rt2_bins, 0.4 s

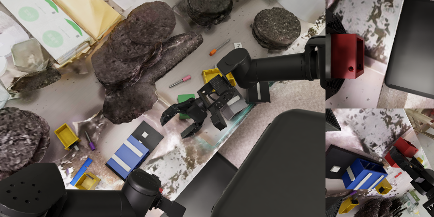R 299 -81 87, 15 86 -50, 66 29 69, 108. L 208 111 35, 0 -1 -100, -25 97 -1, 71. Camera 178 68 946, 22 -23 -95, -72 -69 0

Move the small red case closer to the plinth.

0 128 128 128 128 128 128 0 128 120 123 128 128 108 186
